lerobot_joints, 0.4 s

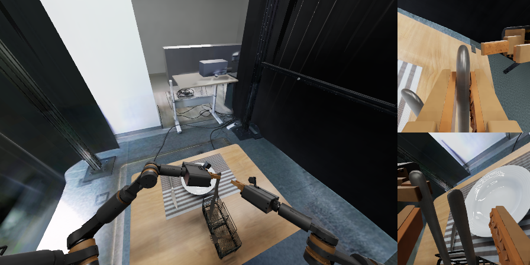R joints 114 -58 28 121 -18 -31 -88, 429 -158 226, 69 68 -26, 36 -63 -69, 36. L joints -116 -97 143 -105 -39 56 -6, 457 -80 232, 10 -93 -36, -80 -29 52, 6. Base. Camera 145 -1 741, 77 0 -64, 0 -100 0
{"right_j1.pos": 114.2, "right_j2.pos": -57.7, "right_j3.pos": 28.3, "right_j4.pos": 120.8, "right_j5.pos": -18.4, "right_j6.pos": -31.0, "right_j7.pos": -87.9, "right_grip.pos": 50, "left_j1.pos": -116.2, "left_j2.pos": -97.1, "left_j3.pos": 143.0, "left_j4.pos": -104.8, "left_j5.pos": -38.7, "left_j6.pos": 56.4, "left_j7.pos": -5.8, "left_grip.pos": 8, "forward.pos": 0.0, "left.pos": 0.0, "turn_left.pos": 0.0}

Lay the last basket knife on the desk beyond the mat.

{"right_j1.pos": 114.2, "right_j2.pos": -57.7, "right_j3.pos": 28.3, "right_j4.pos": 120.8, "right_j5.pos": -18.4, "right_j6.pos": -31.0, "right_j7.pos": -87.9, "right_grip.pos": 49, "left_j1.pos": -114.8, "left_j2.pos": -96.2, "left_j3.pos": 139.8, "left_j4.pos": -107.1, "left_j5.pos": -41.0, "left_j6.pos": 55.3, "left_j7.pos": -5.7, "left_grip.pos": 0, "forward.pos": 0.0, "left.pos": 0.0, "turn_left.pos": 0.0}
